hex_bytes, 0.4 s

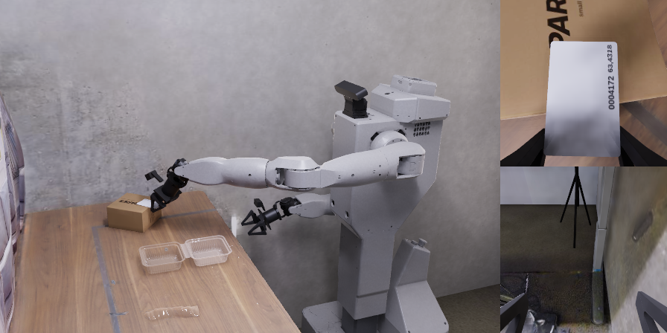R -13 1061 2113, -88 35 -31, -33 0 94, 89. L -349 832 1838, -53 81 26, 45 1 89, 56. Base. Camera 915, 0 34 94, 100 0 0

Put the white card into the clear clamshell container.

80080080080080080002D80F8107F47F78047FA780800800800
